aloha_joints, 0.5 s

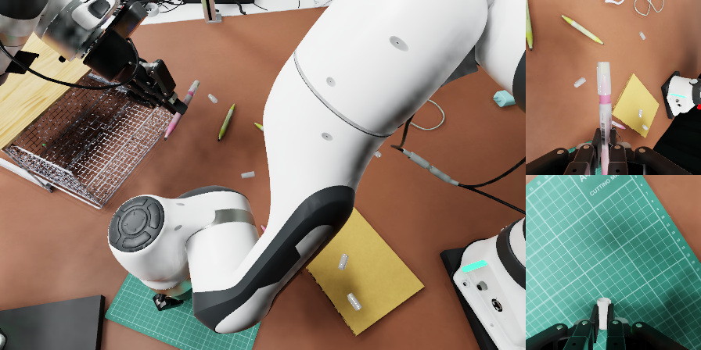R joints 69 35 16 -113 -18 147 70, 43 76 18, 0 0 -100, 46 -89 0, 13. L joints -85 3 44 -131 -61 127 26, 329 57 247, -30 -64 -71, -30 -64 71, 12. Camera -133 -55 716, 53 -5 -85, -13 -99 -3
[-1.491, 0.046, 0.771, -2.280, -1.057, 2.214, 0.450, 0.14, 1.204, 0.608, 0.284, -1.981, -0.306, 2.559, 1.220, 0.14]

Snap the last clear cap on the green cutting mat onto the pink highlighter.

[-1.491, 0.046, 0.771, -2.280, -1.057, 2.214, 0.450, 0.00, 1.183, 0.368, 0.259, -2.085, -0.243, 2.566, 1.425, 0.00]
